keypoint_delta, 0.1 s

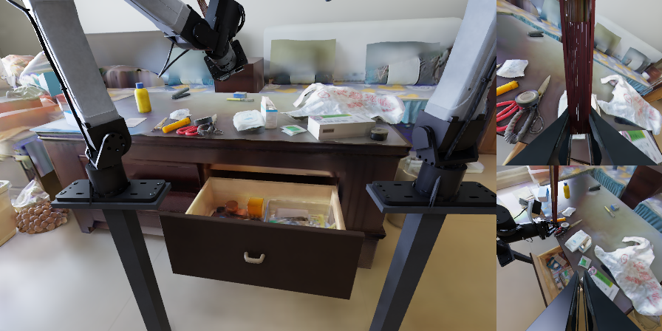R 198 -88 713, -57 67 48, 64 -1 77, 9. L -52 78 783, 9 34 94, 91 -40 6, 21. Camera 801, -1 45 89, 100 3 0

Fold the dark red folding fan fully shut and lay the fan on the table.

R500500500497500497503500503 L472486503477518498497506497
